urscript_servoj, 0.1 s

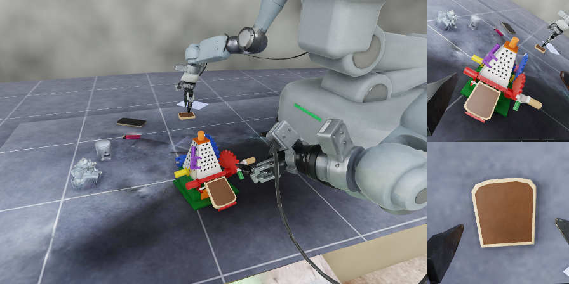R joints 141 -75 -83 50 -85 -26 -67, 348 -607 40, 17 0 -98, -6 -100 -1, 96. L joints 44 -22 31 -71 -75 -16 62, 397 264 275, 36 -89 -27, -80 -45 41, 101. Camera 642 747 584, -28 -83 -48, -95 31 0
servoj([2.4626, -1.3100, -1.4551, 0.8713, -1.4854, -0.4570, -1.1632]) # right
rq_move(14) # right
servoj([0.7762, -0.3837, 0.5453, -1.2384, -1.3053, -0.2860, 1.0748]) # left
rq_move(0) # left

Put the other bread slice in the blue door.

servoj([2.4700, -1.2948, -1.4518, 0.8079, -1.4794, -0.4445, -1.1214]) # right
rq_move(12) # right
